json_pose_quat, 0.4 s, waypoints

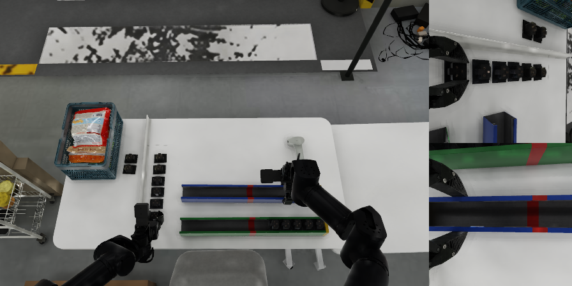R 486 -280 39, 0 1 -100, 100 -5 0, 62. L 421 256 28, 61 -2 -79, -3 -100 0, 32. Camera 70 6 1362, 45 0 -90, -4 -100 -1
{"right": {"position": [0.486, -0.280, 0.039], "rotation": [0.002, -0.724, -0.690, -0.002], "gripper": 0.062}, "left": {"position": [0.421, 0.256, 0.028], "rotation": [0.004, 0.946, -0.013, 0.324], "gripper": 0.032}}

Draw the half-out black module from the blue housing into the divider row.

{"right": {"rotation": [0.001, -0.725, -0.689, -0.002], "gripper": 0.026}, "left": {"position": [0.422, 0.256, 0.028], "rotation": [0.004, 0.946, -0.013, 0.325], "gripper": 0.000}}
